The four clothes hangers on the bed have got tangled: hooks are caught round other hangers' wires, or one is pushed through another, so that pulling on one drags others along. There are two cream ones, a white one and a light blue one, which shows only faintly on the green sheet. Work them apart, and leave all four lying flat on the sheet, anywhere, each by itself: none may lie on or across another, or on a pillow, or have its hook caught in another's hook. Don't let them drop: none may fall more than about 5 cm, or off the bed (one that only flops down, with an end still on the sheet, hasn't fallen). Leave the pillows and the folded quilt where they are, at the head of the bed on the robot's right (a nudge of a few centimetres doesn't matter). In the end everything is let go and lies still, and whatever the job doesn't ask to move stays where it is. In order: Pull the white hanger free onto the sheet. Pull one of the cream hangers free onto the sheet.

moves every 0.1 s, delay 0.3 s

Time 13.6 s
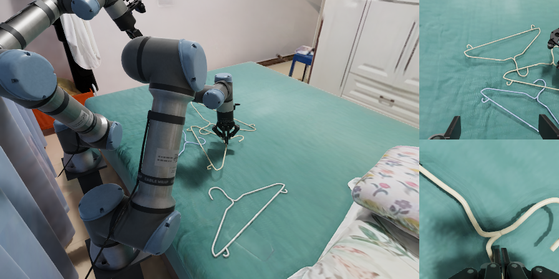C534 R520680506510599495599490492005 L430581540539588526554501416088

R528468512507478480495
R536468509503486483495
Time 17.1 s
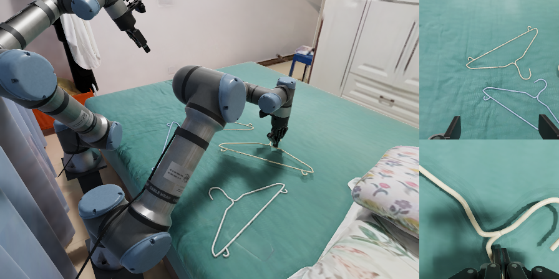C534 R576681499499600499576501565005 L430581540539588526554501416088

R500507500500500499528
R500505500500500500528
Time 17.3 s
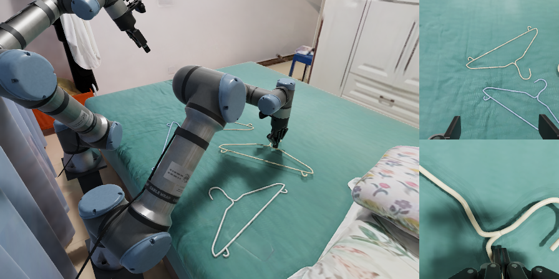C534 R576683499500600500576500565005 L430581540539588526554501416088

R499503500500500500528
R499495500500500500520
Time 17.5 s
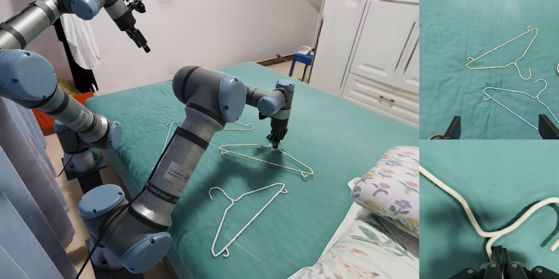C534 R576684499501600500576499565005 L430581540539588526554501416088

R499489500500500500505
R498469499500500500540
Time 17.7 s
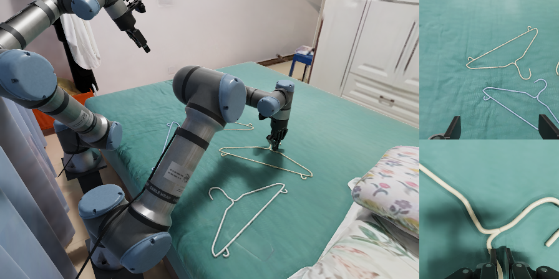C534 R576684499501600500576499565020 L430581540539588526554501416088

R497450498500500500540
R492431496500500500540
